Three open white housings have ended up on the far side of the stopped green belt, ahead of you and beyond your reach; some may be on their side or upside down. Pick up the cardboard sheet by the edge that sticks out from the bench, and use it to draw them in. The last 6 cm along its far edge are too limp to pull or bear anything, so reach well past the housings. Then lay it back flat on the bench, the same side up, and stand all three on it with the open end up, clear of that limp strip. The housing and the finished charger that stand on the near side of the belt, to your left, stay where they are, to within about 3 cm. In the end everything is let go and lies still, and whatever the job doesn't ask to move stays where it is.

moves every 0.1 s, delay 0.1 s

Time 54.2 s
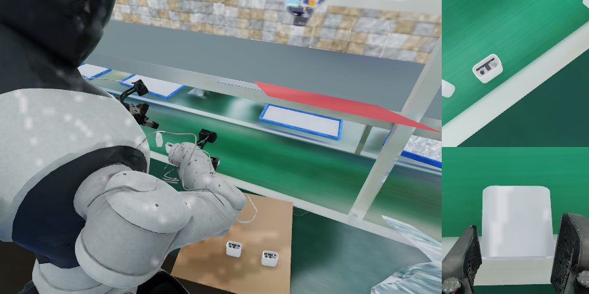C539 R489693457530571564591500458048e499626348 L433646473573555541550499413120e351636382

R499494444476494510490e536483485
R500494444476495509490e529484488
R498495444476496510490
R499495444476496509490
R500496444475496508490
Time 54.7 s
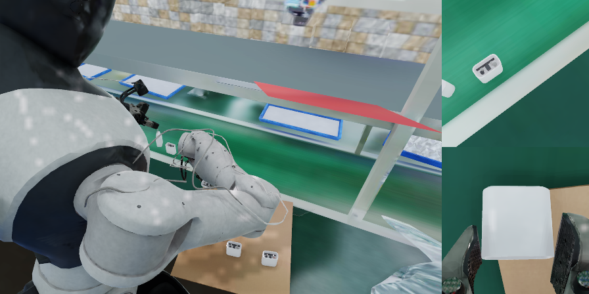C539 R486693426509596526594501466048e517617342 L433646473573555541550499413120e351636382

R500497443475495508490
R500497443475495507490
R500497442474496506490
R500497443474496506490
R501500448475496506490
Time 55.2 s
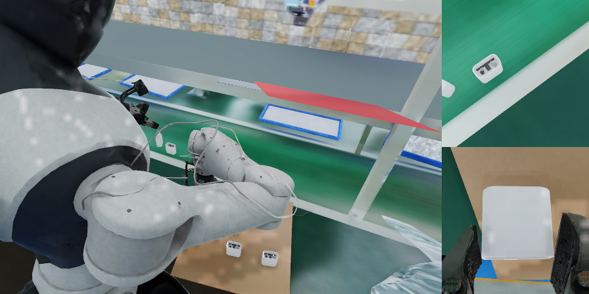C539 R484691395494598479597501474048e522608343 L433646473573555541550499413120e351636382

R501502452477496505490e501474516
R505510471483497502490
R507519488489498500490
R502518496494500500490
R500514498
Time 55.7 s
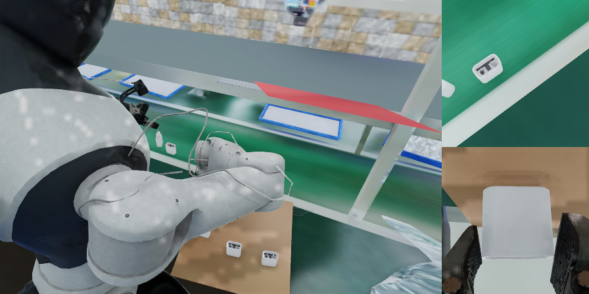C539 R484695379489586450598501479048e520603349 L433646473573555541550499413120e351636382

R500507500499500500518e495495508
R501503500500500500518e497492507
R504500502500499498514
R502500501
hold
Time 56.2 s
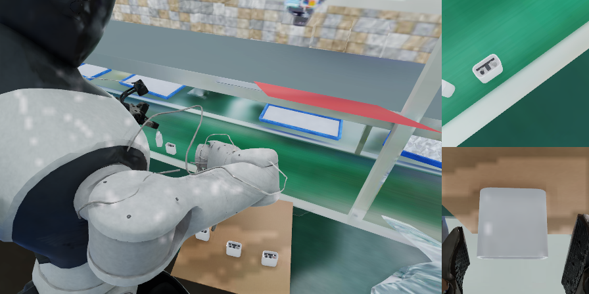C539 R484698379489585448598500480064e518603351 L433646473573555541550499413120e351636382

hold
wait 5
R500487500500500500506
R500474500500500500506
R505465500505500499513
R509461500510500498510e526460484
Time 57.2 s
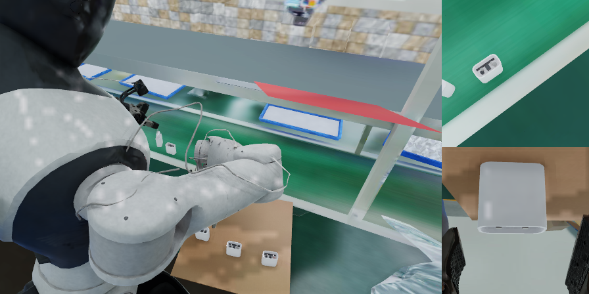C539 R485692378490585448598500480071e521598349 L433646473573555541550499413120e351636382

R517466499519501496512e534456468
R525473497525500493507
R526476492527500494510
R524475494528500494507
R524475494527501494511
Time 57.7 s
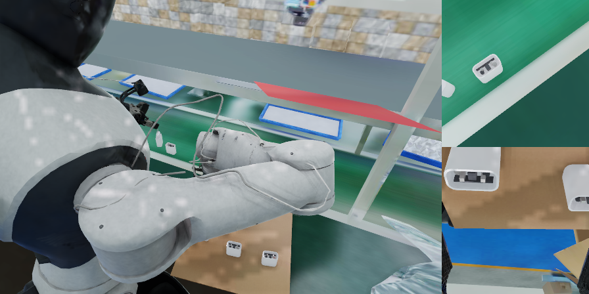C539 R495677378498599485598499479088e536583329 L433646473573555541550499413120e351636382

R523475494527501495508
R523476493527501495511
R523476492527501494507
R520479492523501495509
R517482493520501496505
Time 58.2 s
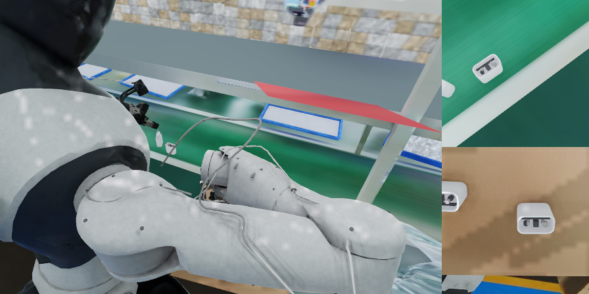C539 R508665376508594533597499478104e541580293 L433646473573555541550499413120e351636382

R512488495514501497505
R507492495509502498500
R503495499505501499500
hold
hold
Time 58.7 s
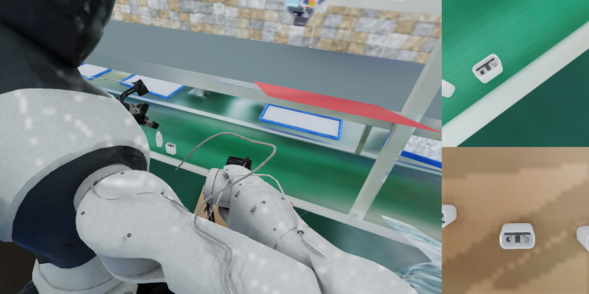C539 R513661374513586550597500476110e536581275 L433646473573555541550499413120e351636382

hold
hold
hold
hold
hold
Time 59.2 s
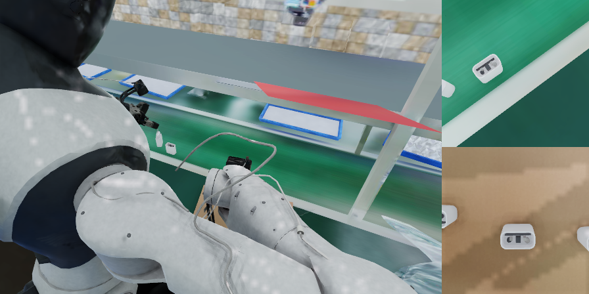C539 R513660374513586550597500476110e536581275 L433646473573555541550499413120e351636382

hold
hold
hold
hold
hold
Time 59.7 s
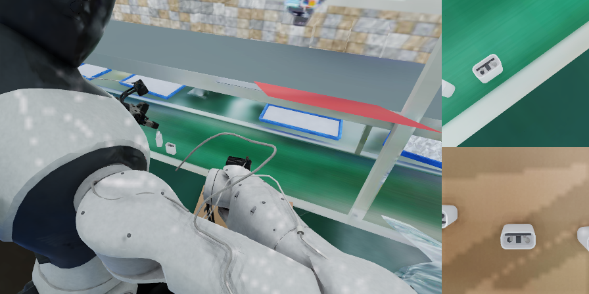C539 R512660374513586550597500476110e536581275 L433646473573555541550499413120e351636382

hold
hold
hold
hold
hold
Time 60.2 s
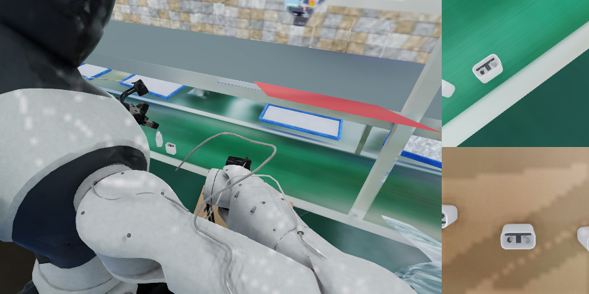C539 R512660374513586550597500476110e536581275 L433646473573555541550499413120e351636382

done
